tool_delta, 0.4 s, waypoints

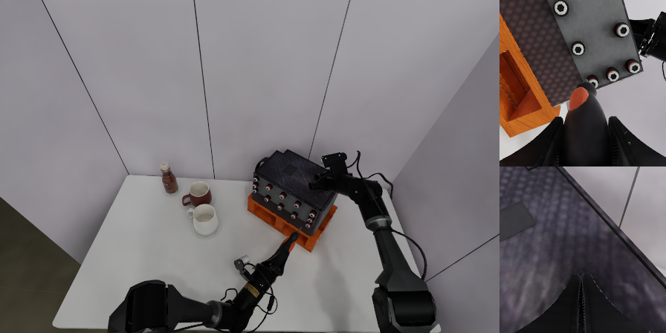R 251 637 544, -26 64 73, 94 1 33, 0. L 120 739 322, 64 -4 76, 27 -93 -27, 32. Camera 901, 2 74 68, 100 -3 0

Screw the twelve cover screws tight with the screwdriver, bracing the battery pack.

R493500505501497500500 L501503498498498392468
